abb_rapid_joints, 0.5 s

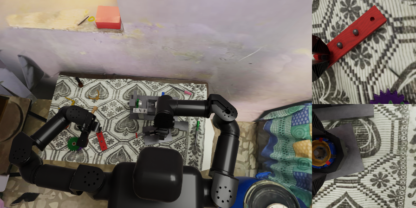R joints -91 -16 93 -106 64 -85 31, 287 -21 87, -1 0 -100, -100 4 1, 65. L joints -74 84 -89 -112 -52 -65 -46, 279 375 29, 1 0 -100, 20 98 0, 9. Camera 68 15 1243, 32 1 -95, 6 -100 1
T_ROB_R: MoveAbsJ [-91.0,-15.8,93.0,-106.3,64.2,-85.1,31.0], vmax, fine, tool0;
T_ROB_R: g_MoveTo 64.5;
T_ROB_L: MoveAbsJ [-74.2,83.7,-88.7,-112.5,-51.9,-65.3,-45.8], vmax, fine, tool0;
T_ROB_L: g_MoveTo 8.8;

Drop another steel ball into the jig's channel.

T_ROB_R: g_MoveTo 64.0;
T_ROB_L: MoveAbsJ [-75.7,84.7,-87.9,-113.3,-48.0,-67.1,-48.7], vmax, fine, tool0;
T_ROB_L: g_MoveTo 2.4;
